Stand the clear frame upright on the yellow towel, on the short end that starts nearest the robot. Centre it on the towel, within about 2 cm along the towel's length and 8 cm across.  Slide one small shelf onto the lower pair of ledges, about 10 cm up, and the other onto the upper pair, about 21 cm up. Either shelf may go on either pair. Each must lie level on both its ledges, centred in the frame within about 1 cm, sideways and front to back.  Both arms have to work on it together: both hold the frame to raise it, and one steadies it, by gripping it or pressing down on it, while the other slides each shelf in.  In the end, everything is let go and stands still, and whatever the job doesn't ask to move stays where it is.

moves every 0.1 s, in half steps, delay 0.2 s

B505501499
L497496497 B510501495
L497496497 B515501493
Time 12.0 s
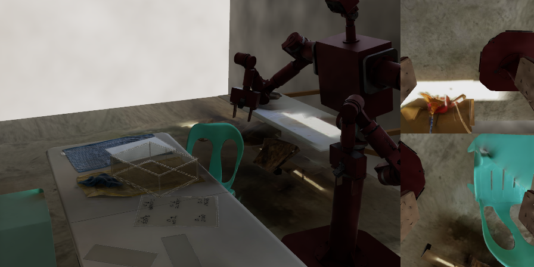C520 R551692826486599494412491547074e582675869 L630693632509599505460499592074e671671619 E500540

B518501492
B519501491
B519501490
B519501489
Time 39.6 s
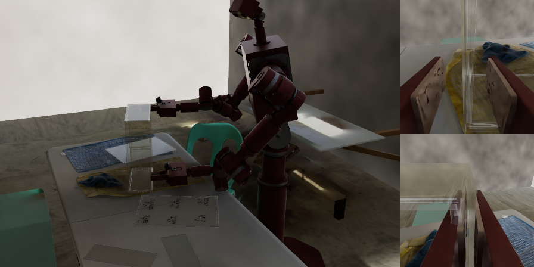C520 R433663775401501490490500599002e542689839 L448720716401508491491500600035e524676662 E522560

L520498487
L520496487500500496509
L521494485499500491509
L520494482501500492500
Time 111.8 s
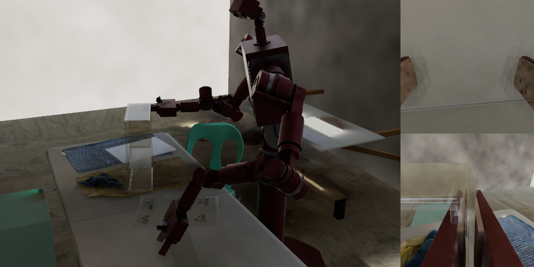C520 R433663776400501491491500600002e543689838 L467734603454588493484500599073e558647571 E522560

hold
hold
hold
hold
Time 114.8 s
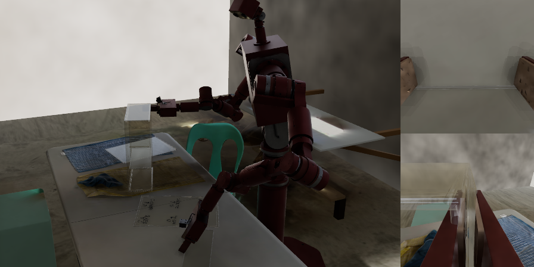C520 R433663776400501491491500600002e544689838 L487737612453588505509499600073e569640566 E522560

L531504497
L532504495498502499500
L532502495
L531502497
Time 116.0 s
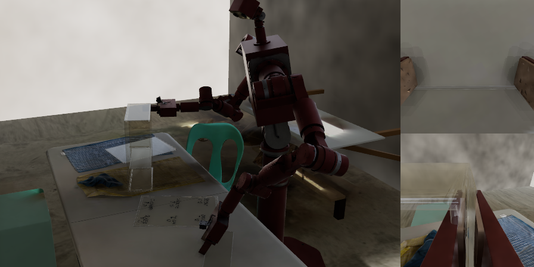C520 R433663776400501491491500600002e544689838 L504737609453588504508500600073e580632564 E522560

L531502493501490498500
L530502495500488500500
L530502495500490500500
L530502495501490498500
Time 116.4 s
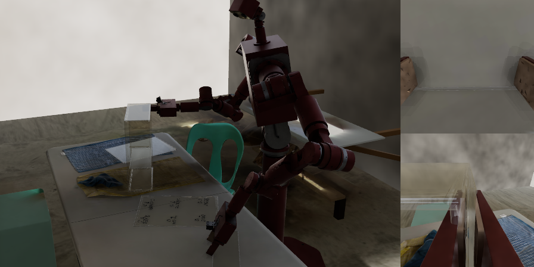C520 R433663776400501491491500600002e544689838 L510737608453588501501500600073e584631565 E522560

L530502495498488499500
L530502495498486499500
L532502495501486498500
L532502495501486498500
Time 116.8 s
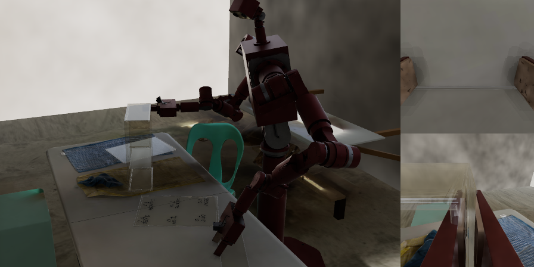C520 R433663776400501491491500600002e544689838 L516737607453588497492500600073e588631566 E522560

L529500497500486500500
L531500497500486500500
L533502498500486500500
L527502498499486502500
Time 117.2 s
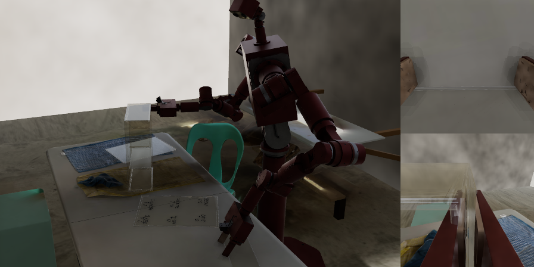C520 R433663776400501491491500600002e544689838 L522737606454589492482500598073e592631567 E522560

L526500500499486502500
L532502502499486502500
L533502502499486502500
L527500502499488502500
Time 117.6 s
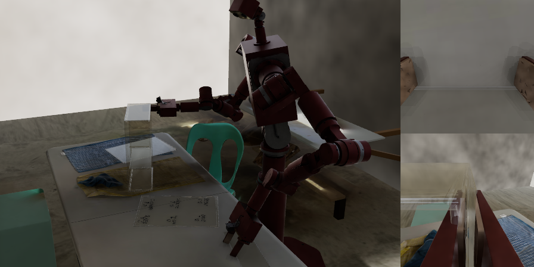C520 R433663776400501491491500600002e544689838 L527737606454588487472500596073e598633570 E522560

L527500502499488502500e539510522
L529502503499486504500e542512525
L533502504499486504500
L528500505499488504500
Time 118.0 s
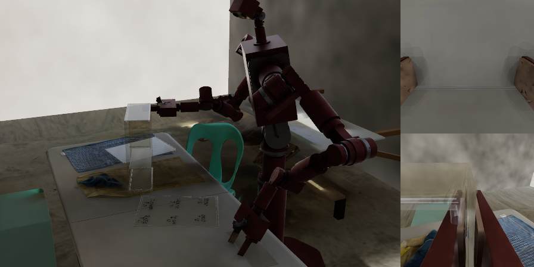C520 R433663776400501491491500600002e544689838 L533737607453586482463500593073e604635574 E522560

L528502505499488502500
L529502507499486502500
L529500507499486504500
L529500507499488502500
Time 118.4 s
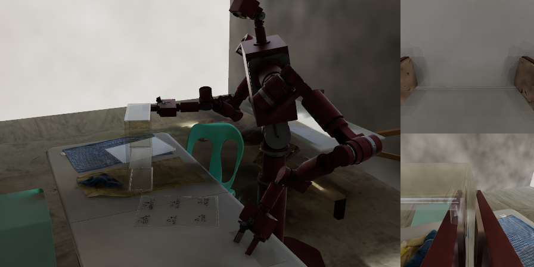C520 R433663776400501491491500600002e544689838 L538737608453585476455500589073e611636578 E522560

L529500509499488502500
L530502510499486502500e535510536
L529502509498486499500e535510536
L529500509498488499500
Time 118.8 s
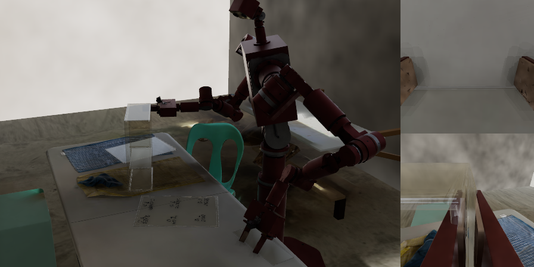C520 R433663776400501491491500600002e543689838 L544737610454584471447500585073e616638584 E522560

L528500511500486500500
L528502511500486500500
L525502512500488500500
L523500511500488500500
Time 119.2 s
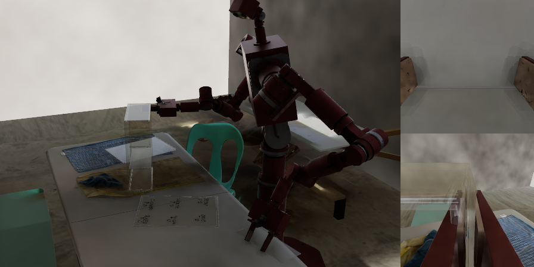C520 R433663776400501491491500600002e543689838 L549737612457583466438500579073e622640590 E522560

L517500507500492500500
L513500505500492500500
L515500506500490500500
L511502504500494500500
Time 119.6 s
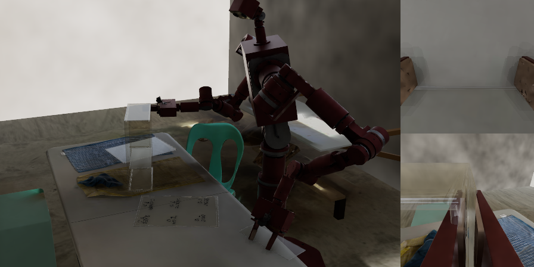C520 R433663776400501491491500600002e543689838 L553737613459583463433500574073e625641594 E522560

L504490501
L499476497e513486505
L502472501e515482506
L507474505
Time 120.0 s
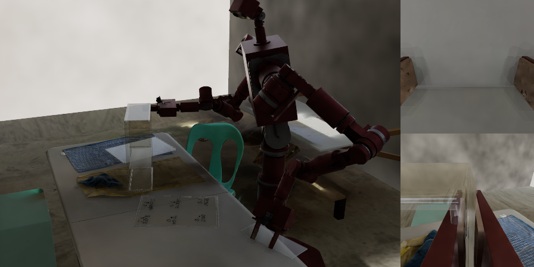C520 R433663776400501491491500600002e543689838 L554735614460583462431500573073e626641596 E522560

L507474505
L507480503
L504490501
hold
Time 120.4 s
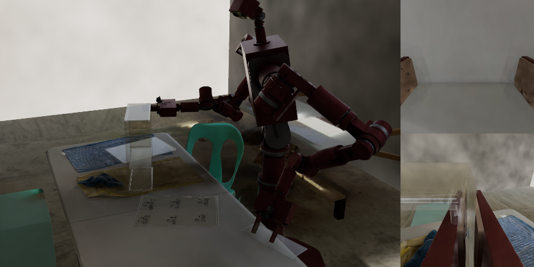C520 R433663776400501491491500600002e543689838 L555730615460584462431500572073e628638596 E522560

hold
hold
L506502500e503500503
L521502502495496502500e513498516
L536502506488496504500e523498533
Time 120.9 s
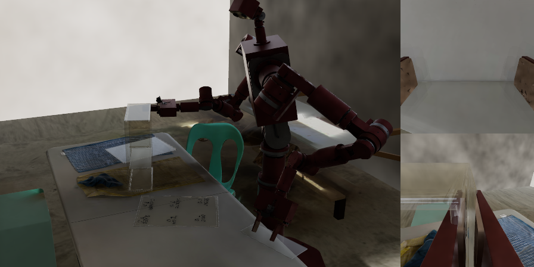C520 R433663776400501491491500600002e543689838 L556730615460583461431500572073e630637598 E522560

L550500515485496505500e533494547
L560494528484496509500e539488559
L564486540485498511500e543484566
L560478554487500512500e541480570
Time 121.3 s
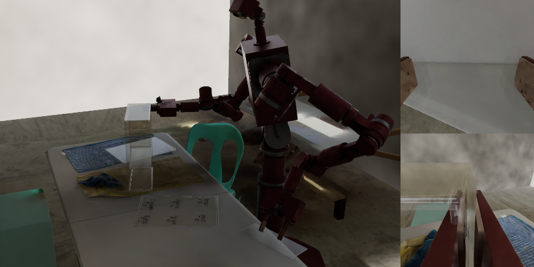C520 R433663776400501491491500600002e543689838 L565729618457577452429504570073e635636606 E522560

L555472567489502513500e536478572
L547468572493504512500e531478568
L537470569496506511500e525478557
L527474556496504509500e516482545
